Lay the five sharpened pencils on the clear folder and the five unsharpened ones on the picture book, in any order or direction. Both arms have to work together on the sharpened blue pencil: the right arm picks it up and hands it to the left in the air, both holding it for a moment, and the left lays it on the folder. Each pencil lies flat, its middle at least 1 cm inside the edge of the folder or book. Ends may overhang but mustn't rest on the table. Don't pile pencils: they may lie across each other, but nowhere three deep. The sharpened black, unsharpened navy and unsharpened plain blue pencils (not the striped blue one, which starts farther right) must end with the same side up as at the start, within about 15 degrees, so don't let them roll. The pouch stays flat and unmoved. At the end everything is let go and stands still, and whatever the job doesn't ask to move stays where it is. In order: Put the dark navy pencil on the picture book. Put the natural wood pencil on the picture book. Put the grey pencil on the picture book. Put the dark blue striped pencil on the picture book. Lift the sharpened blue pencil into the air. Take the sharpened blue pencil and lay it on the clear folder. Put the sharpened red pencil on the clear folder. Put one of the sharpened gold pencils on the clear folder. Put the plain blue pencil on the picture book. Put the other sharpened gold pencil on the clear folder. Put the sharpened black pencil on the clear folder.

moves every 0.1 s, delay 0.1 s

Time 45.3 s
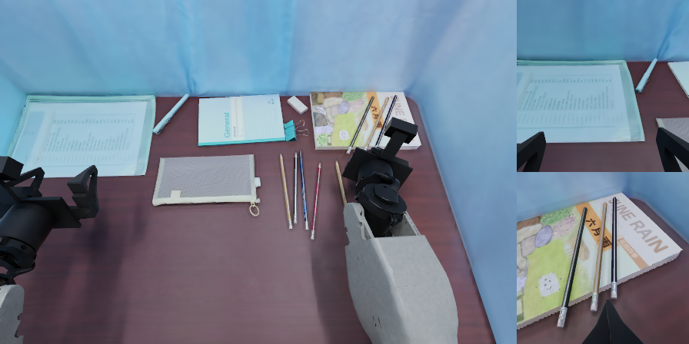C565 R558621321535550579591500459000e545596170 L413602304498537593600501502089e422589145

R498502462498497500500
R498501462497497501500
R498501462496496502500
R499501461495496502500
R499503461493497502500e503486466
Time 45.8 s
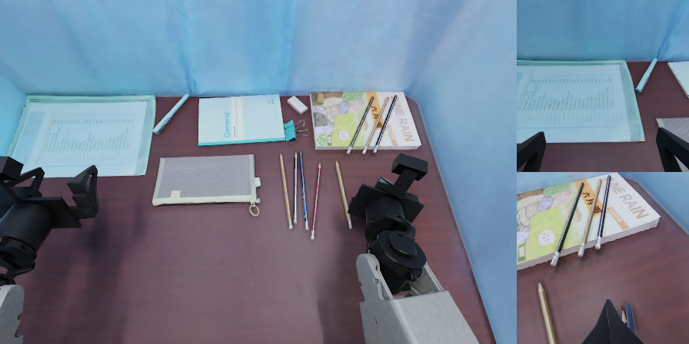C565 R557621305530553579593500464000e549591154 L413602304498537593600501502089e422589145

R497504464493497502500e501487470
R497503476495498502500
R497506482496498502500
R498509484497498502500
R499507485497499502500
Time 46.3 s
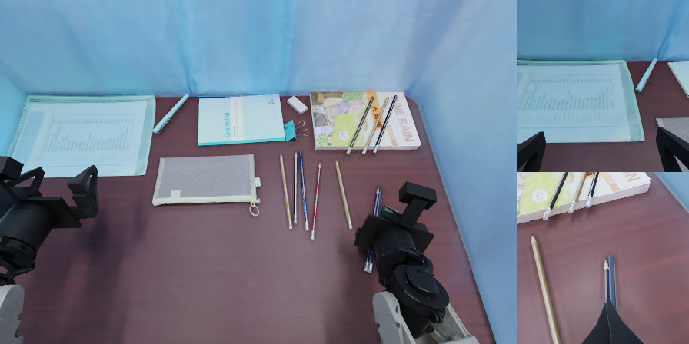C565 R557624292526561575595499467000e550586143 L413602304498537593600501502089e422589145

R499508486497499501500
R499504492
R499504497
R499506499
R499507499
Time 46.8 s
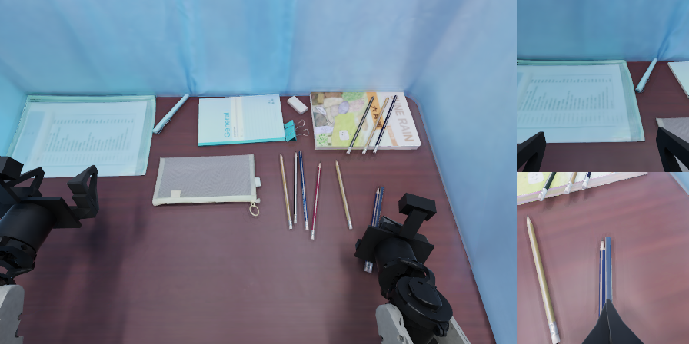C565 R557627288525564573595500468000e551585140 L413602304498537593600501502089e422589145

R499508499
R499508500
R499506500
R499503499
hold
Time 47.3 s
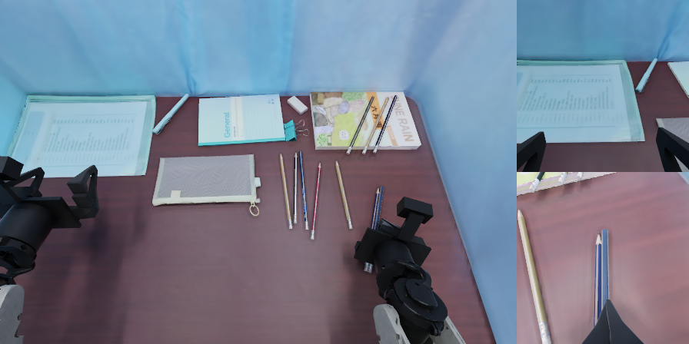C565 R557630288525564573595500468000e551585140 L413602304498537593600501502089e422589145

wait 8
R497501501
R495502502
R497505502
R500509501
R501508500
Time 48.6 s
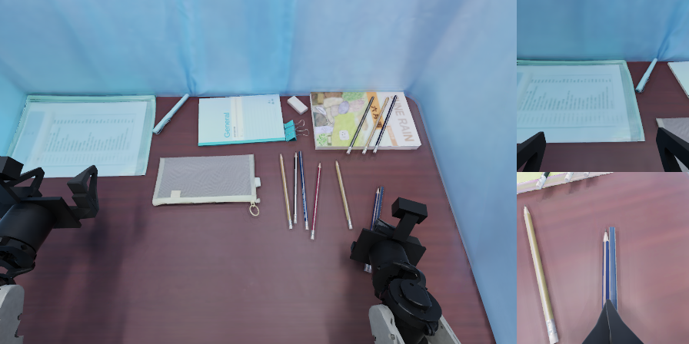C565 R556631288524564573595500469000e551585140 L413602304498537593600501502089e422589145

R500506500
R499505500
R499505500
R503504498
R506503497
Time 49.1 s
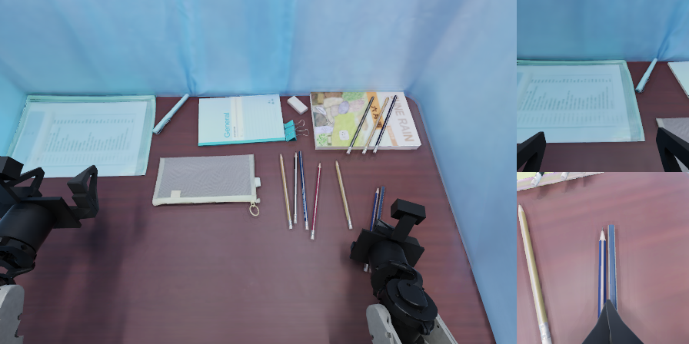C565 R556633288525563574595499468000e551585141 L413602304498537593600501502089e422589145

R511501495
R516501494
R513496495
R506490497
R502485499500500500523
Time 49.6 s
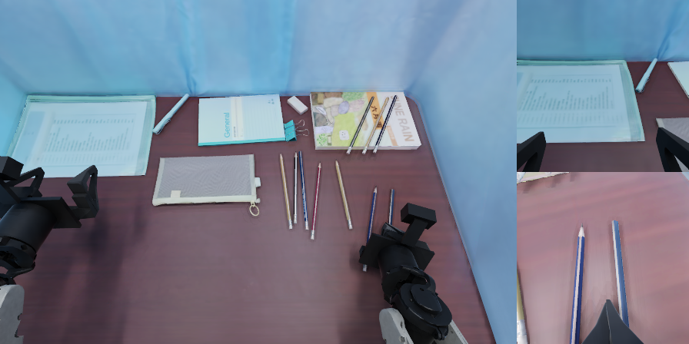C565 R560633286525564573595499469000e553583139 L413602304498537593600501502089e422589145

R503484499500500500523
R504493499500500500518
R504502499
R502507499
R502506499
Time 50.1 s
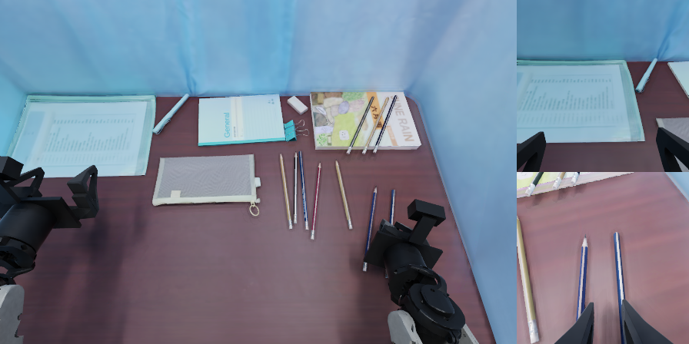C565 R561629286524563574595500469022e554583139 L413602304498537593600501502089e422589145

R501502500
hold
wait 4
R506503498
R512506497
R510509497
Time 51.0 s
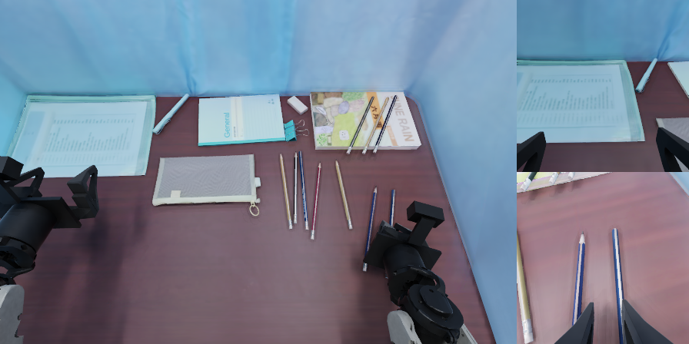C565 R561630286524564573595500469022e554583139 L413602304498537593600501502089e422589145

R505510498
R500508499
R499506500
R499503500500500500477
R499501500500500500477
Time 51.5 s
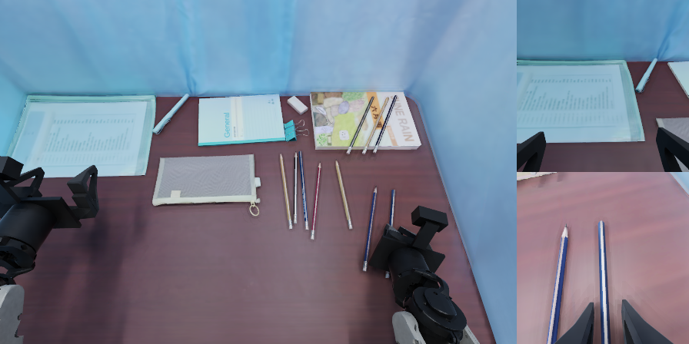C565 R564634285524564573595500469016e555582138 L413602304498537593600501502089e422589145

R500501499499500500490
R500501499500501500495
R500501499500501500495
R500501499500500500494
R500497500
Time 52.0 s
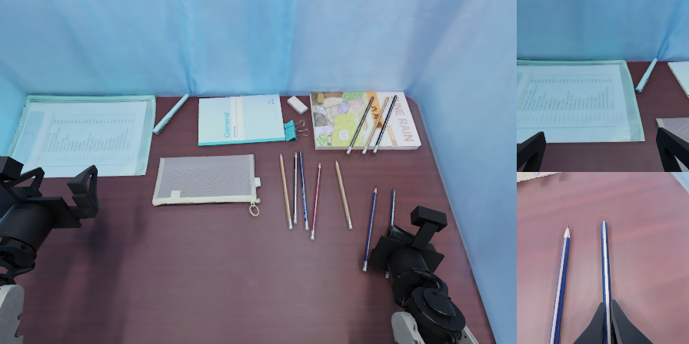C565 R564634285524563573595500469006e555582138 L413602304498537593600501502089e422589145

R500493500
R500486500
R499479501
R500484501
R501493500
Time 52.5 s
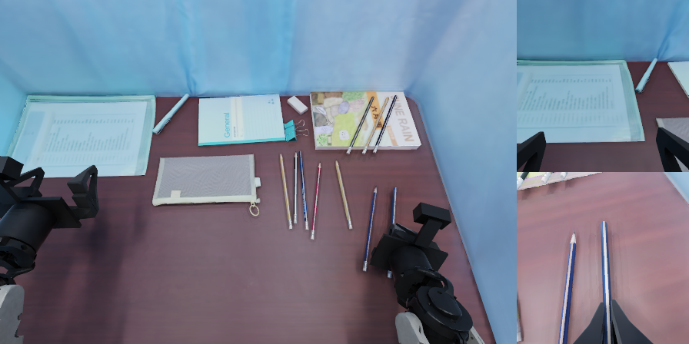C565 R563629286524564573595500470006e555582138 L413602304498537593600501502089e422589145

hold
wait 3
R499489504
R498481507500501500495
R494478520500502500495
R489481532501503501495
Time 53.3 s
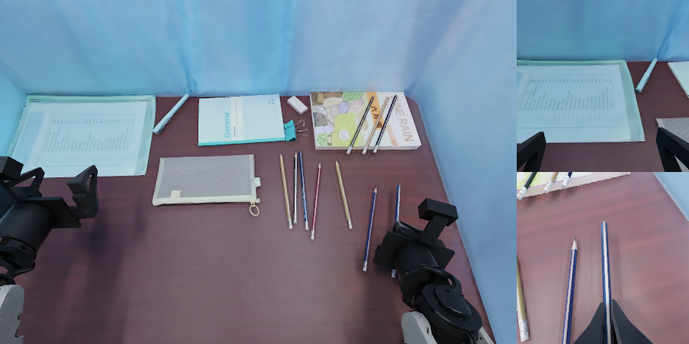C565 R564624287525565572595498468006e554584141 L413602304498537593600501502089e422589145

R487486540502503501495
R485492540502502501495
R487497538501503501495
R488497538501503500495
R486497539501503500495e491514541
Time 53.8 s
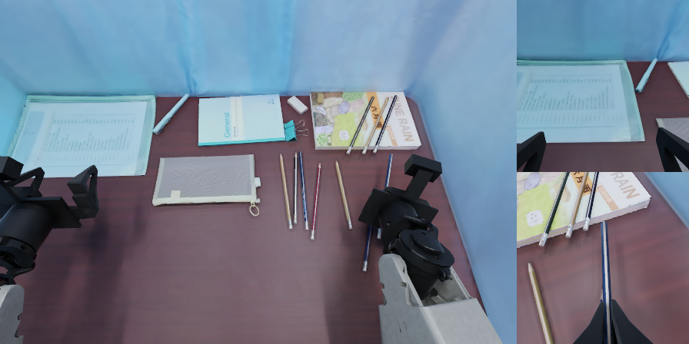C565 R559621303528564571593500463006e548592156 L413602304498537593600501502089e422589145

R486497539501502500495e492512542
R488497539501502501495
R488498539500503501495
R487497539500503500495
R485497539501503500495
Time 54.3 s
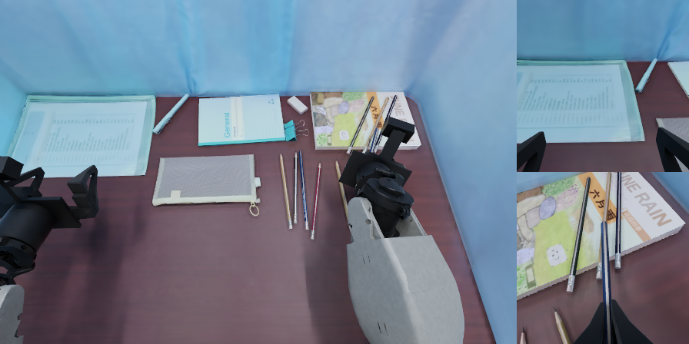C565 R553621320532564570591500459006e541597175 L413602304498537593600501502089e422589145

R485497539
R487497538501503500495
R487497538501503500495
R487498538501503501495
R489498525e482499525
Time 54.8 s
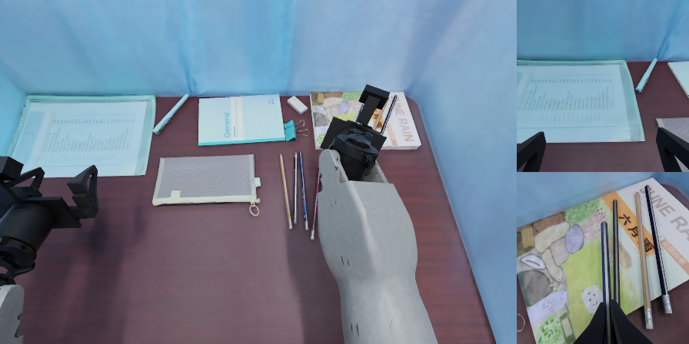C565 R548622338535564568589500454006e534599192 L413602304498537593600501502089e422589145

R492501520e484498520
R490505519500501500495
R493508519500502500495
R494501517
R496502510
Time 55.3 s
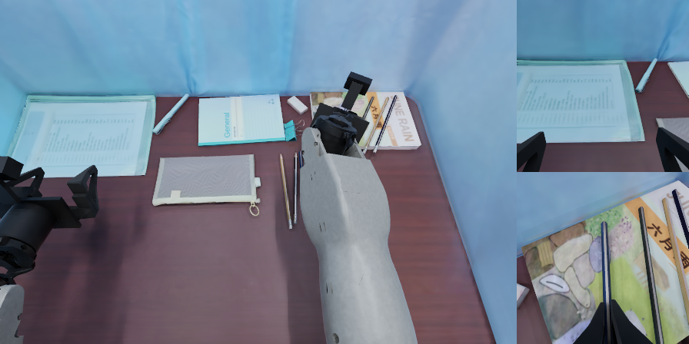C565 R544624347536565567588500452006e528598202 L413602304498537593600501502089e422589145

R498506506
R499508503
R498507503
R497506503
R497506503
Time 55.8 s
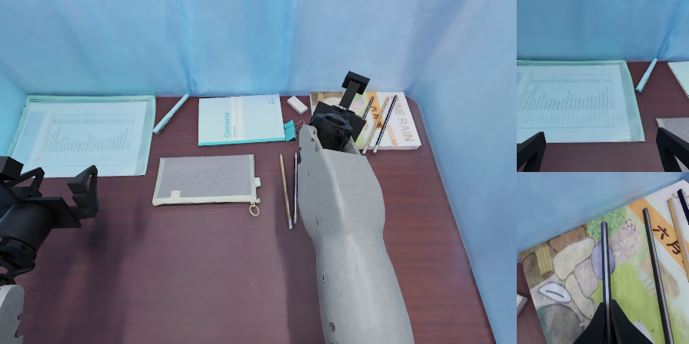C565 R544627349538564567587500451006e527598205 L413602304498537593600501502089e422589145

R498504503
R498502503
R498500502500500500520
R498499502500500500520
R498498502500500500515
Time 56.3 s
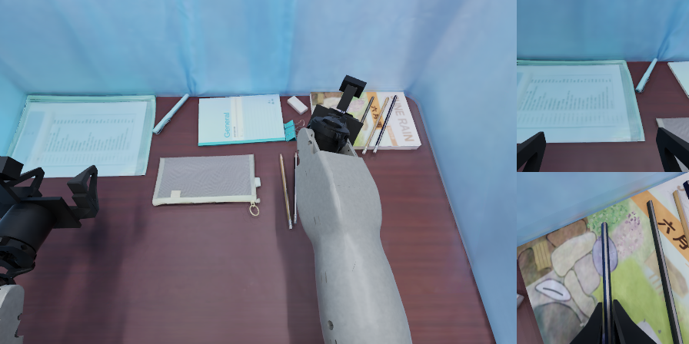C565 R544629349537564567587500451016e527598205 L413602304498537593600501502089e422589145

R498498502
R498499502
hold
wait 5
R500491498
R500481496
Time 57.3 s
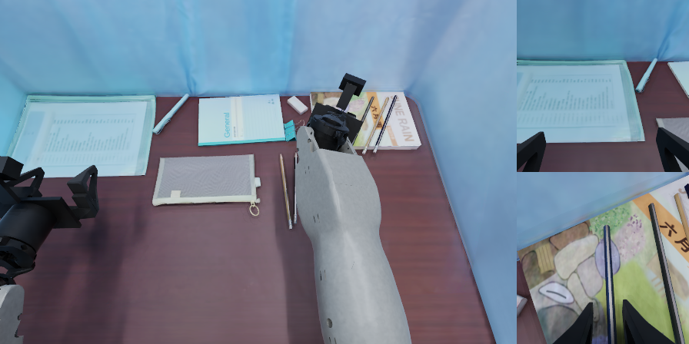C565 R543629350537564567587500451024e527598204 L413602304498537593600501502089e422589145

R502480484504499498500
R504485472507498497500
R507499461506497496500
R510507458504497496500
R510503460504497497500
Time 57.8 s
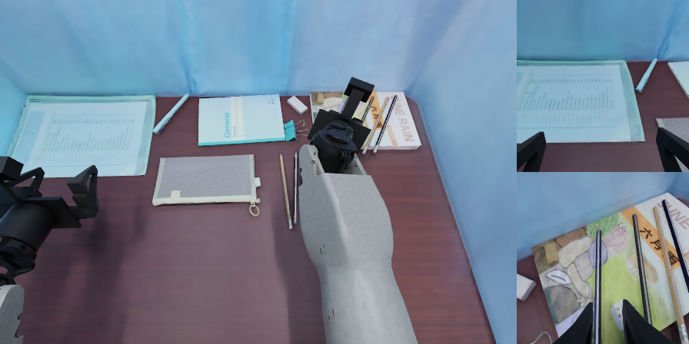C565 R544621340537557573589501454024e530599193 L413602304498537593600501502089e422589145

R508500462505497497500e510498454
R507500463504497497500e507496456
R506503461503497499500
R506503461
R509502461500498499500
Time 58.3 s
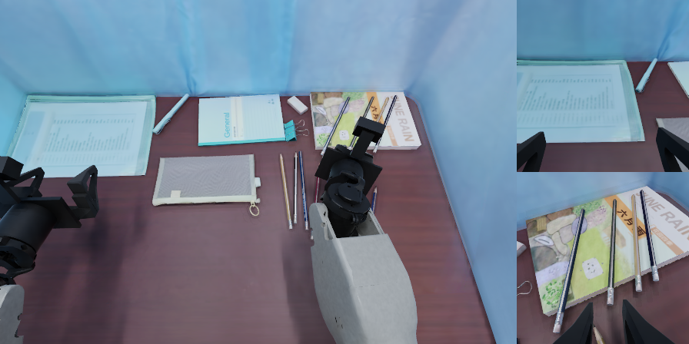C565 R545622323535551579591501459024e536597172 L413602304498537593600501502089e422589145

R509500462500497499500
R508501463499496500500
R509502462497497500500
R508501462496497501500
R506500462495497502500
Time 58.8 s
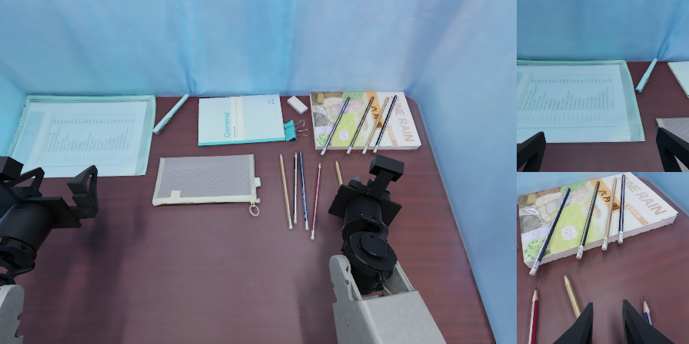C565 R549622304530552580593500464024e542591153 L413602304498537593600501502089e422589145

R507501462495497502500
R506503462494497501500
R505504465493497501500
R504503476495498501500
R504505483497499501500
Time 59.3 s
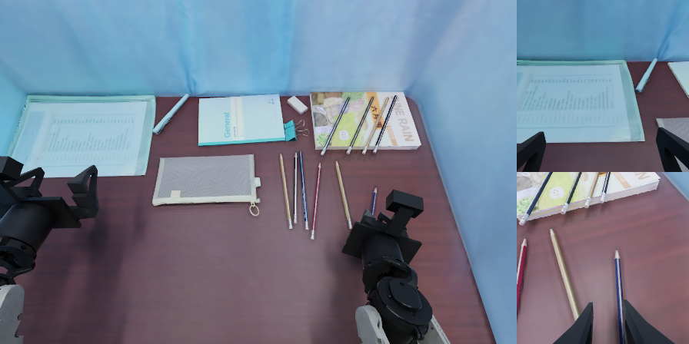C565 R551623289526560576595500468024e546585140 L413602304498537593600501502089e422589145

R503507486497498501500
R503507486497498501500
R504507486e500493489
R502504491e497496493
R501504496
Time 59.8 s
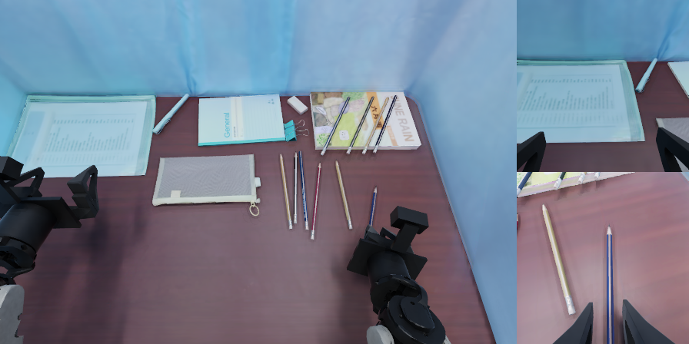C565 R552626283523563574595500470024e548582135 L413602304498537593600501502089e422589145

R500506499
R501506500
R501508499
R501508499
R501505500
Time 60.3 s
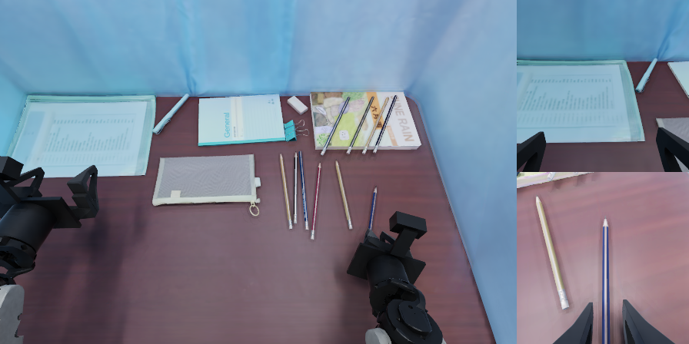C565 R553629282524564574595499470024e548582134 L413602304498537593600501502089e422589145

R500502500
hold
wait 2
R498502501
R496505502
R497508501
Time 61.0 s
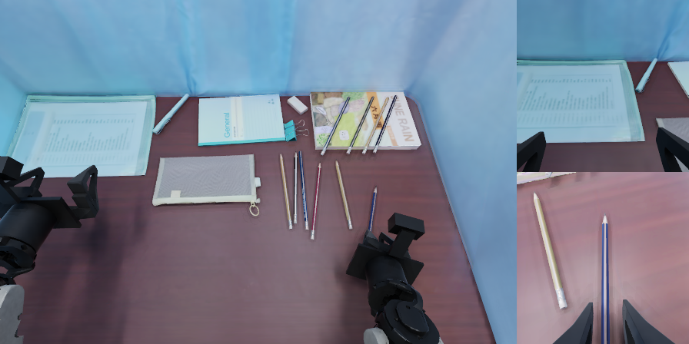C565 R552630282524563574595499470024e548582134 L413602304498537593600501502089e422589145

R499510500
R501508500
R500506500
R500502500499500501476
R499502500499500501476
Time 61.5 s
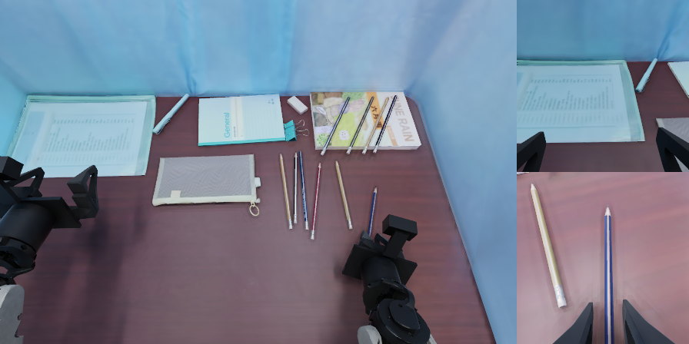C565 R552634282524563574595499470017e547582135 L413602304498537593600501502089e422589145

R500501500500500500489
R500501500500500500494
R500501499499500500494
R500501499499500500494
R500497499
R500494499
R500487499
R500479500
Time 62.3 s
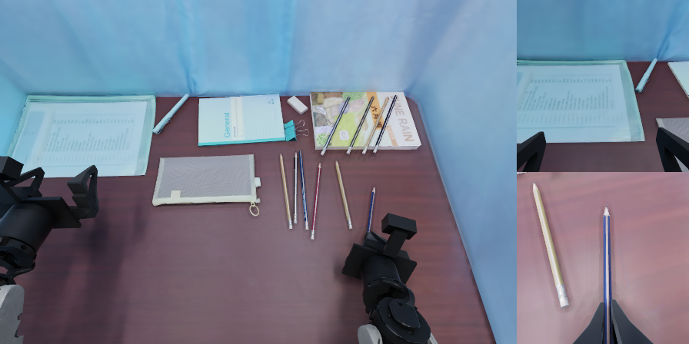C565 R551633282523564573596499471006e547582135 L413602304498537593600501502089e422589145

R500484500
R501494499
R502500499
R502501499
R502500499
hold
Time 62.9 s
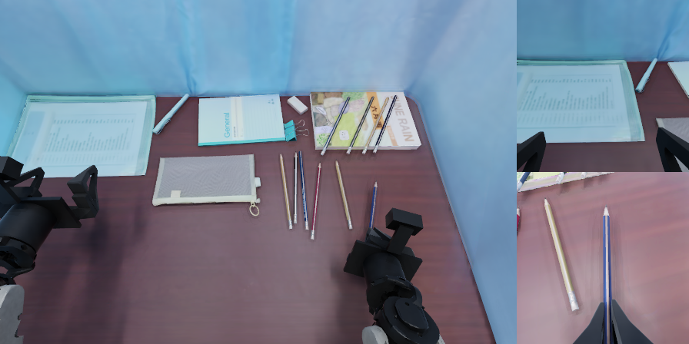C565 R551628283523564574596500471006e547582135 L413602304498537593600501502089e422589145

hold
hold
hold
R500490500 L509501502499501495460
R499480500 L517501504498502491460
R493471502502499504494 L525501506497502486461
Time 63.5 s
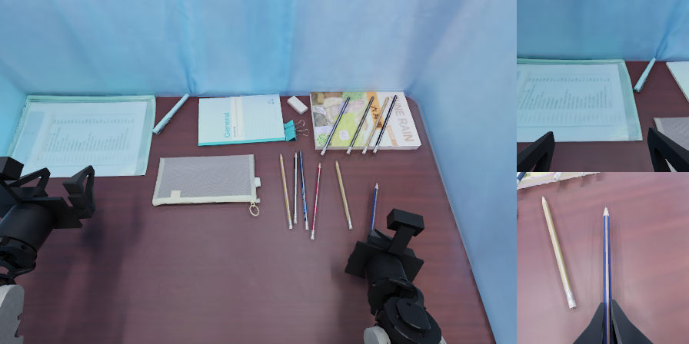C565 R551626282523565573596499471006e547582135 L415603303499538592600498502065e423589145

R487468504503498509494 L529500508497503483482
R479473505502497512494 L531500509496503481500e509505513
R473477506503497514494 L530501509496503481500e504505513
R468484507503496516494 L529502508496503482500
R466488508503496516494 L528502508496503483500
